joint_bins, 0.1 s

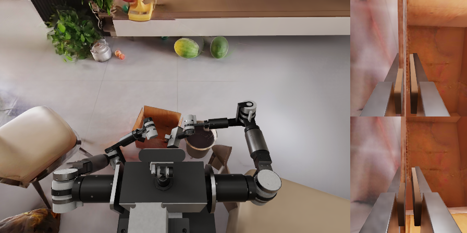R joints -11 87 -7 -93 62 52 21, 406 14 246, 21 52 -83, 96 -25 9, 5. L joints -123 -104 153 -99 -12 135 -144, 446 185 249, 15 25 -96, 97 -24 9, 4. Camera -200 -38 1491, 55 -1 -84, -1 -100 1

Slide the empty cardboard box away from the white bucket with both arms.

127 131 129 136 134 125 117 5 128 131 125 127 128 128 128 7
